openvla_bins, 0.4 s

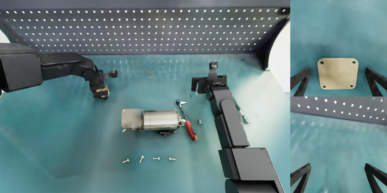R 290 -86 633, 8 -47 88, 99 -6 -13, 99. L -219 -33 675, 10 48 87, 33 81 -48, 99. Base. Camera 578, 0 -51 -86

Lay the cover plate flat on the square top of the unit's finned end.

128 128 128 128 128 128 254 127 128 129 128 127 128 254 128 128 128
